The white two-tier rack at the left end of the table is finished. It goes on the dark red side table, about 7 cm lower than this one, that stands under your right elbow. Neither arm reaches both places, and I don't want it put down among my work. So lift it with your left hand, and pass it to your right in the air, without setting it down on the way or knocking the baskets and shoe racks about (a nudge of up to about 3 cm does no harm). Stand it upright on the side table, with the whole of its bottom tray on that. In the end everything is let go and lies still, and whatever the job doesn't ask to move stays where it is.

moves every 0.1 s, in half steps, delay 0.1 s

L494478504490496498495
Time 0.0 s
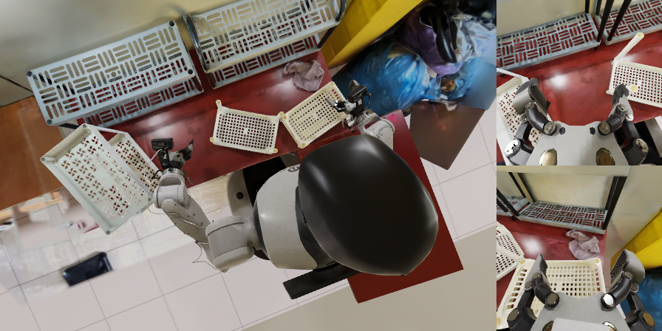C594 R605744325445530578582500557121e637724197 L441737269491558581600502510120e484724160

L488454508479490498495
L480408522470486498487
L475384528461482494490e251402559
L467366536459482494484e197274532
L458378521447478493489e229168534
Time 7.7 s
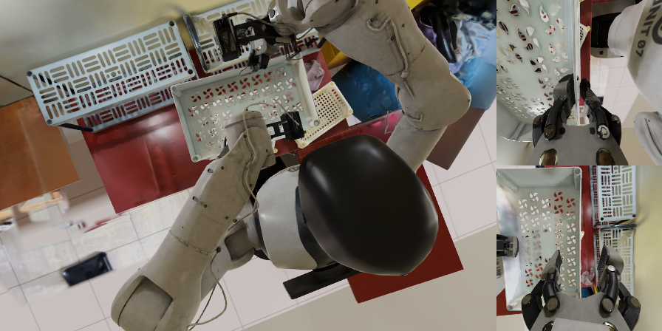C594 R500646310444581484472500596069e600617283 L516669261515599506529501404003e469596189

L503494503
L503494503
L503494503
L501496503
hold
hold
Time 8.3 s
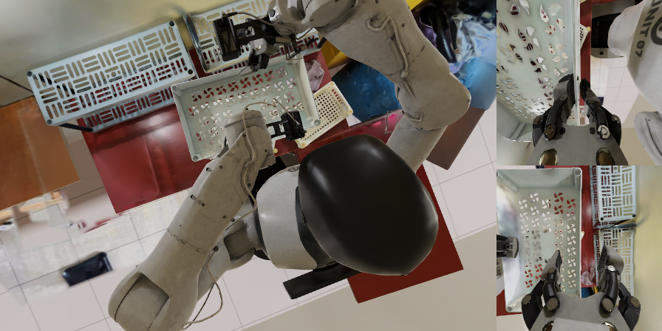C594 R500646310444581484472500596069e601617283 L516669262516598507529502404003e468596190

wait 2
R500528500502500494494
R498556499504500491494
R500574500502500490487
R502574501500500496490
R504562502499500497487
R504550500499500497492
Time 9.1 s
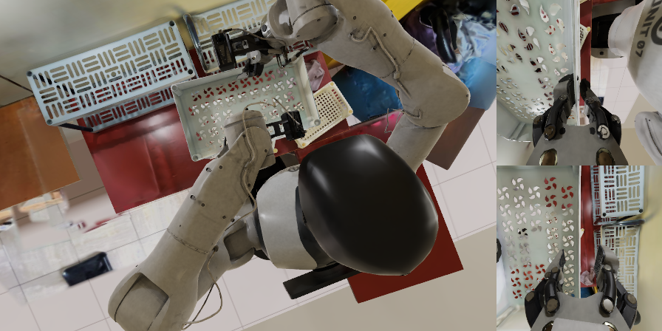C594 R500661310447584485472500596053e602618284 L516669262516598507529502404003e468596190

R503534499501500498460
R503526499501500498460
R503514499500500500463
R502506501500500500482
hold
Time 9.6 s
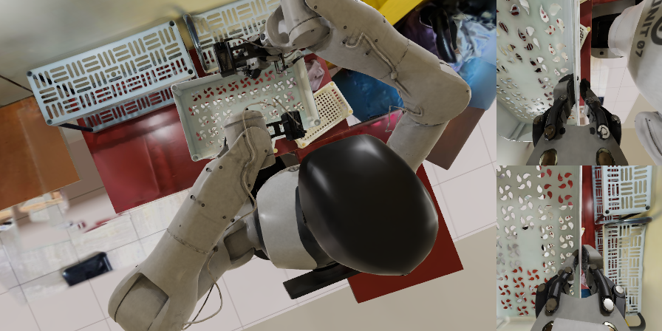C594 R500666310447584485472499596003e603619285 L516668262516598507529502404003e468596190

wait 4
L500498500500500500540
L500498500500500500540
L501498498500500500540
R497496497 L499496497498502499522e483508508
R497496497 L501464498500502496510e475512502
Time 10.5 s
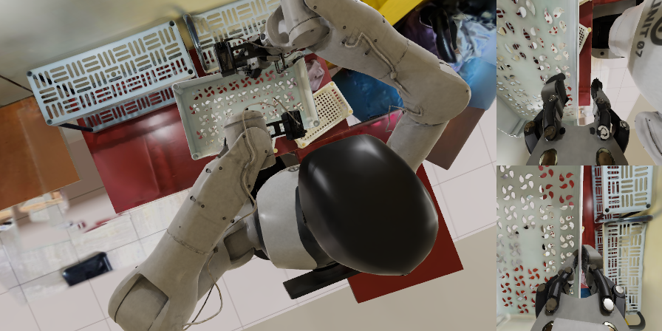C594 R500667311448584486473499596003e604619286 L516667262516598508529503404051e467597189

R499496497 L503436499502500490500
R523496508500502500497 L495418502504498484500
R548498516500506500497e547508511 L485412500506494481500
R582496533500510500497e578510511 L450442500509482480500
R600498536497510501497 L419472496507472479500
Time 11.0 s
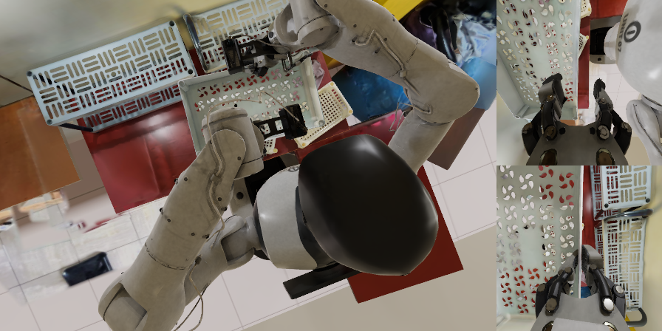C594 R509666313447584487476500597003e613620286 L512649262528595513534503406054e459602184

R626496547498514499497 L404494492505466478500
R643498552500516500497 L404500490507466479500
R648496555500516500497 L418504489507472483500
R649498553500516500497 L430504492506476485500
R646498549500518500497 L449504493505482489500
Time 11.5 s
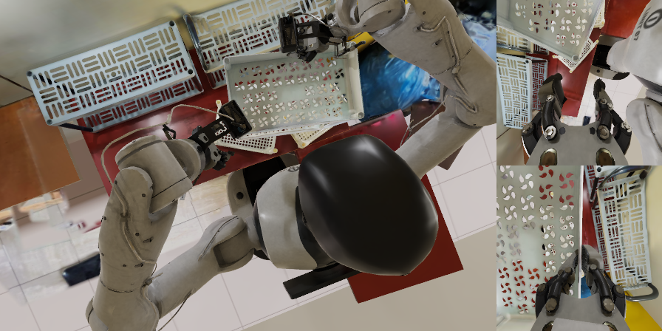C594 R543666326447584493488501599003e638625283 L490648260538588528559501419054e446615172

R648500546500520500497 L463502495503486493500e495522470
R650502536499522502497 L482502497502494496500e512496477
R652504530499524502497 L494504498
R653508519499526502497 L499504497
R653508513499528502497 L502504496
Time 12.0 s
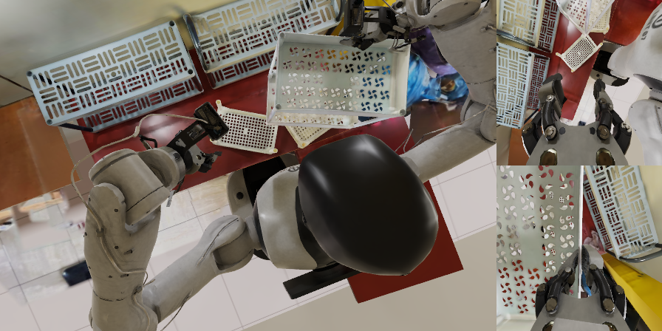C594 R582667334446584503508502600003e660635273 L485648260539586533564500423054e445619167

R653512504499532502497e571554435 L502504496e522480490
R650512499502534501497e559522412 L501504498e526476489
R650514490502534501497 L498504499
R657514484502538501497
R665520475502542501497e540520391
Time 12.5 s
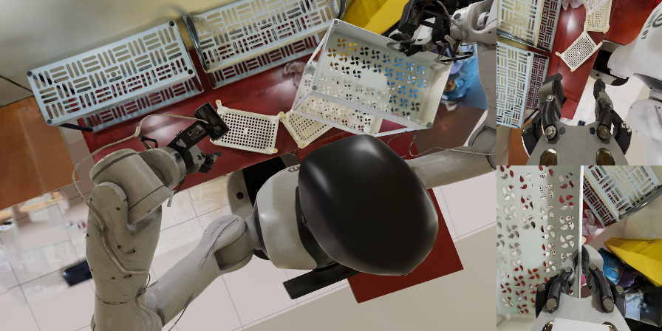C594 R619672334449584517535502594003e675643253 L485649259539586532564500423054e447616166

R669522465502544501497e528506379 Le521482492
R670526453502546501497e512484364 Le523482492
R665530444502548501497
R649536431500546500497
R635538423500544500497e477484386
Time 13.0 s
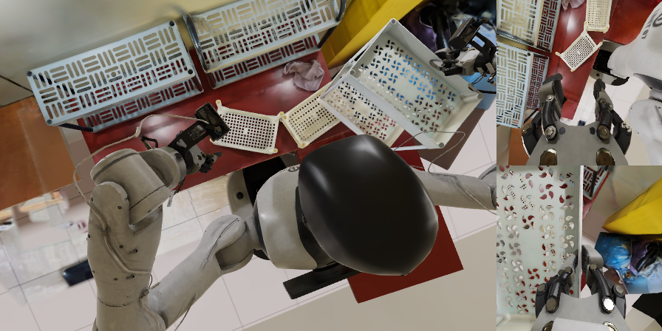C594 R657679322459584535567502574003e677643225 L485649259539586532564500423054e449615165

R625540412500542500497e470488387
R620546401498544499497
R606550393499542502497 Le512490497
R598550387499542502497 Le512490497
R588550381499540502497
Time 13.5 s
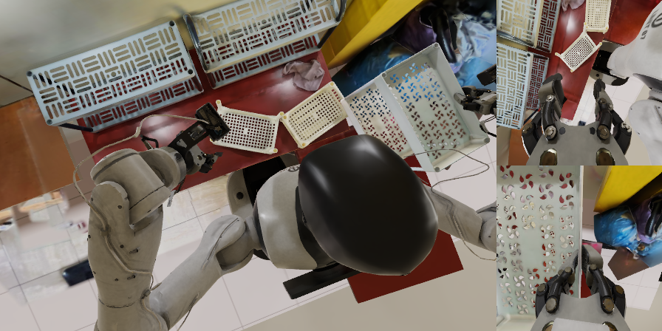C594 R686690298475584548590501544003e669644198 L485649259539586532564500423054e450614165

R579550377501538503497
R570552371502538501497
R565554369500538500497
R559556366499536502497
R556558368501536503497
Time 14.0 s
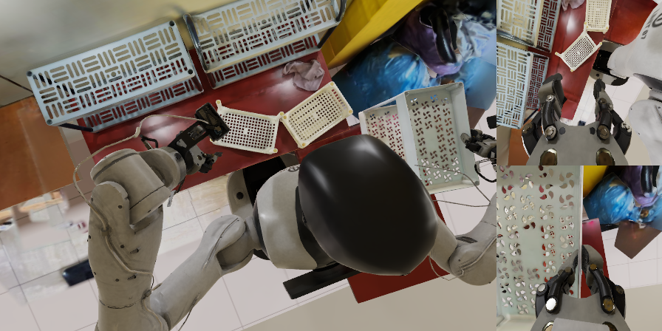C594 R705703266492584553599501513003e655654178 L485649259539586532564500423054e451614164

R558562368501536503497
R557564370502536501497
R556574374502536501497
R554580379501534503497
R535590417501522503497
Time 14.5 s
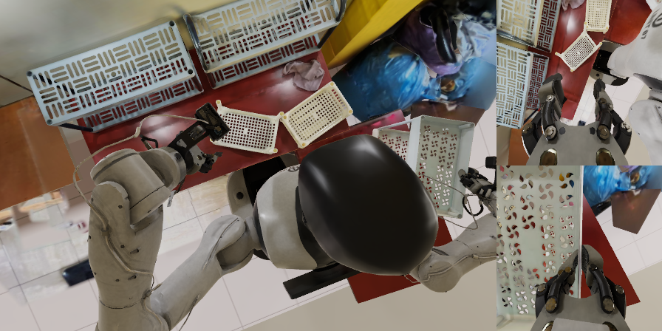C594 R720720233509584553598501482003e644668169 L485649259539586532564500423054e451614164

R518596453502512501497
R504582486504506502497
R499566497
R498534504 Le507494499
R497512503e502500501 Le507494499
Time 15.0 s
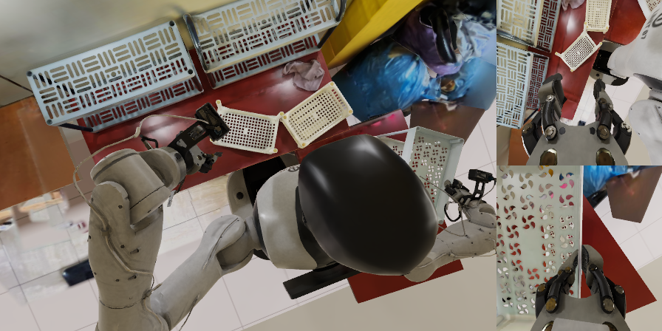C594 R722737227512584553597502476003e641681168 L485649259539586532564500423054e451613164

hold
hold
hold
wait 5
R500516500
R501530498
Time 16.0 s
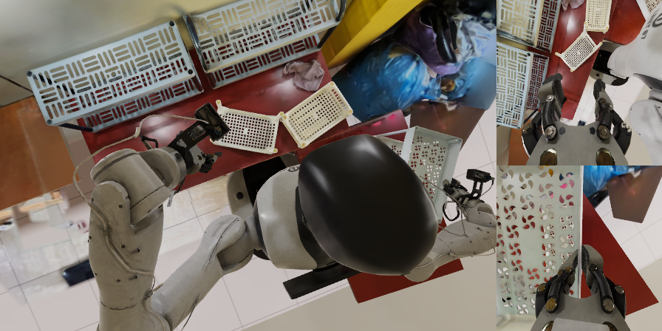C594 R722738227512584553597501476003e641681169 L485649259539586532564500423054e452613164

R497532501
R498522504
R498510504e503494499
R499504502e503488499
hold
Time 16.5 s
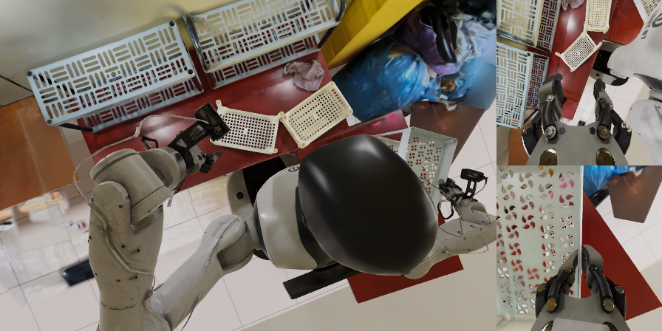C594 R722743227512584553597502476003e641684169 L485649259539586532564500423054e452613164

hold
hold
R500500500498498499540
R500500500498498499540
R500498500500500500540
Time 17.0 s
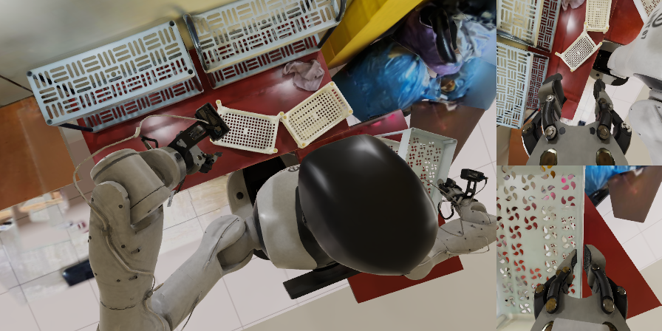C594 R722743227512584553597501477031e641681169 L485649259539586532564500423054e452613164

R501496498500500500522
R501468498498500499509e505456493
R501444498e504432491
R501424494
R499416493
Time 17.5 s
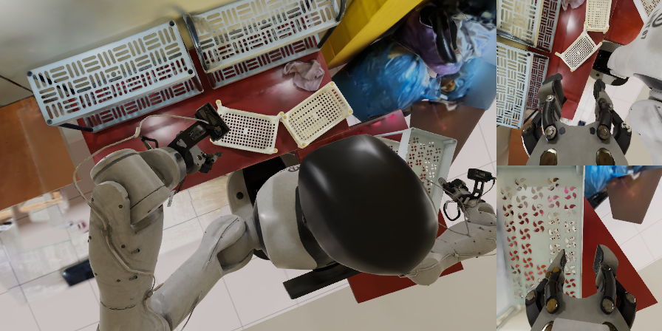C594 R722733228511584554597502477053e642673168 L485649259539586532564500423054e452613164

R501424494
R502438494
R502468496
R502490496
hold
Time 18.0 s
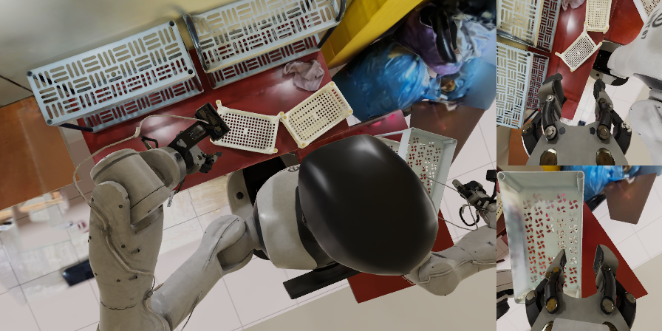C594 R722720228512584553597501477053e641662167 L485649259539586532564500423054e452613164

hold
hold
hold
hold
hold
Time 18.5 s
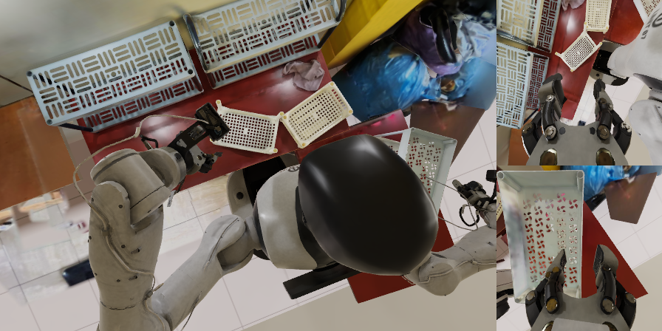C594 R722720227512584553597501477053e641662167 L485649259539586532564500423054e452613164

hold
hold
hold
hold
hold
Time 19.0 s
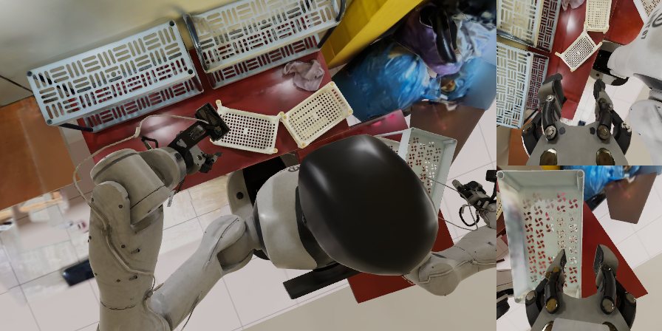C594 R722720227512584553597501477053e641662167 L485649259539586532564500423054e452613164

hold
hold
hold
hold
hold
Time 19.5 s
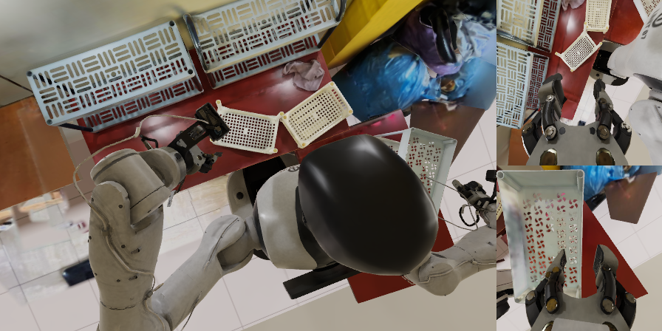C594 R722720227512584553597501477053e641662167 L485649259539586532564500423054e452613164

done
